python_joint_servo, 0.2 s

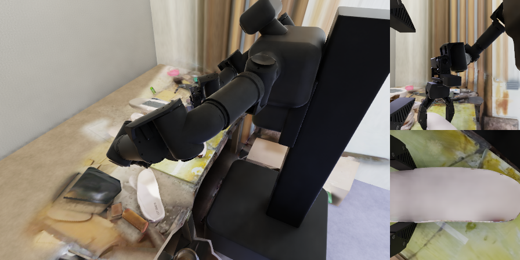R joints -49 -25 88 -106 36 44 83, 336 4 14, 1 0 -100, 77 64 1, 84. L joints 82 101 52 -92 -62 -52 64, 310 221 254, 9 -100 0, 0 0 -100, 108. Camera -112 839 806, 36 -69 -63, -89 -46 0
right.servo_j([-0.847, -0.429, 1.528, -1.841, 0.626, 0.768, 1.451])
right.gripper.move(0.084)
left.servo_j([1.424, 1.755, 0.906, -1.608, -1.074, -0.910, 1.110])
left.gripper.move(0.108)

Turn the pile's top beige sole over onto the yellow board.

right.servo_j([-0.845, -0.429, 1.529, -1.836, 0.622, 0.764, 1.448])
right.gripper.move(0.044)
